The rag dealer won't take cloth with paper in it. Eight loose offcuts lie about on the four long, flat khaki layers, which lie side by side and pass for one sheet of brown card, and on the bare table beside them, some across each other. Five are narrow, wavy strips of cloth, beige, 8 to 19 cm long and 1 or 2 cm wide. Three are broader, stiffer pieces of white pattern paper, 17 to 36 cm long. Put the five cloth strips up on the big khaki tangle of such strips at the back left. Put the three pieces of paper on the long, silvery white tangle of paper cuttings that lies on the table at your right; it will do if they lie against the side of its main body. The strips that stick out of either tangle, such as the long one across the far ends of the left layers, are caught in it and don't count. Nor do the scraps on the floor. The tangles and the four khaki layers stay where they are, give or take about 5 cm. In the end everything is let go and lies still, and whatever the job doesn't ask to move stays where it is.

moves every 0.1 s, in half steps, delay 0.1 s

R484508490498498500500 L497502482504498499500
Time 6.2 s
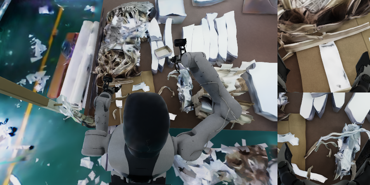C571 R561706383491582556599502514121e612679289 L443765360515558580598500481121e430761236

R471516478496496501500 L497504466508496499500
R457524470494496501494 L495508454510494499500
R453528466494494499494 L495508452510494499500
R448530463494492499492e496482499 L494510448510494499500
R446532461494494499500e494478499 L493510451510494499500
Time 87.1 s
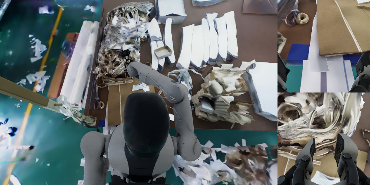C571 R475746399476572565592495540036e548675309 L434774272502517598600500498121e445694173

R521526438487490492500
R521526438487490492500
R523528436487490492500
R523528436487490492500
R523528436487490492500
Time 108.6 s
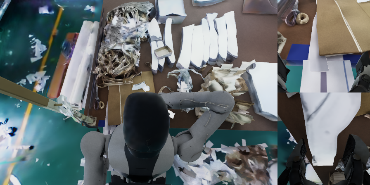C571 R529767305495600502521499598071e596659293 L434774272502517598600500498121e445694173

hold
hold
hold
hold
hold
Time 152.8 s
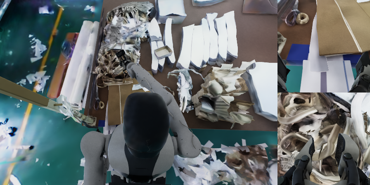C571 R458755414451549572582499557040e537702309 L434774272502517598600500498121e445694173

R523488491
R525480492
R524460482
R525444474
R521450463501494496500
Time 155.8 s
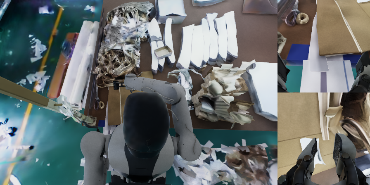C571 R471770364481591536490462592030e543674308 L434774272502517598600500498121e445694173

R497510507
R497510507
R495512505
R494510503e507522507
R496504501e509518507
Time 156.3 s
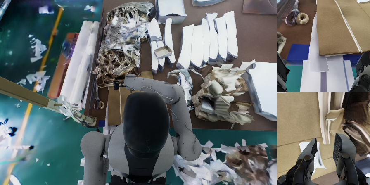C571 R470773365481591536491462592030e543678309 L434774272502517598600500498121e445694173

hold
hold
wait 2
R499502504
R495508507500498502500
R493508505
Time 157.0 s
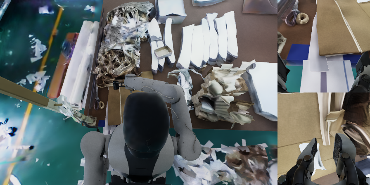C571 R470774366480591535491462592030e544681310 L434774272502517598600500498121e445694173

R494510503498496500494
R492510503498496500494e501522504
R493510505e505524505
R492510503498498502500
R495510505
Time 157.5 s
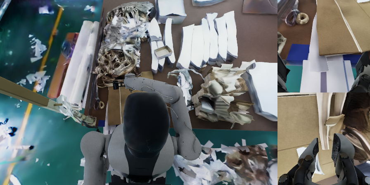C571 R468776367479592534489463592025e544685311 L434774272502517598600500498121e445694173

R495508505498498502500
R494510503
R495512505
R496510503
R494510501e502522502
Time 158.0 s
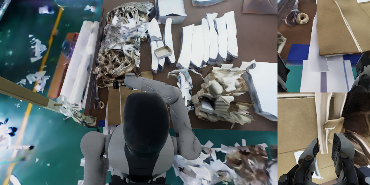C571 R468779368478592533488464592025e543688311 L434774272502517598600500498121e445694173

R494512503e502526502
R496512501
R498510502
R497510505
R494508501
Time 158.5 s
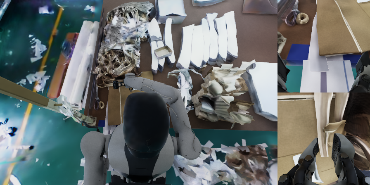C571 R467781369478592533488464592025e543691311 L434774272502517598600500498121e445694173

R496504499500498500476
R498502498500498500476e502510502
R498500500500500500488e504510501
hold
hold
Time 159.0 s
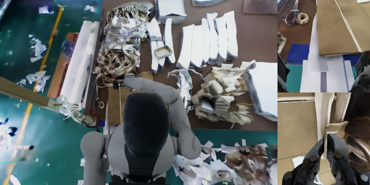C571 R467782369478592533488464592004e543693311 L434774272502517598600500498121e445694173

hold
hold
hold
hold
hold
hold
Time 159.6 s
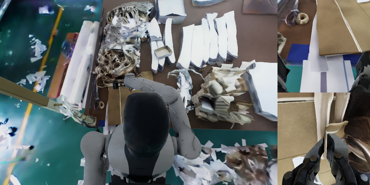C571 R466782369478592533488464592004e543693311 L434774272502517598600500498121e445694173

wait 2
R504486497
R506472497
R504460499
R504458499
R504458497
R506460497
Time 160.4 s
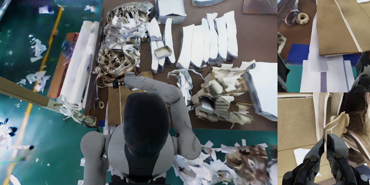C571 R468775369478592533488464592004e545689312 L434774272502517598600500498121e445694173

R504474499e512494502
R500490500e508504501
R498500498
hold
hold
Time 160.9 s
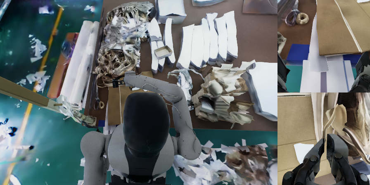C571 R468771368478592533488464592004e548687312 L434774272502517598600500498121e445694173

hold
hold
hold
hold
hold
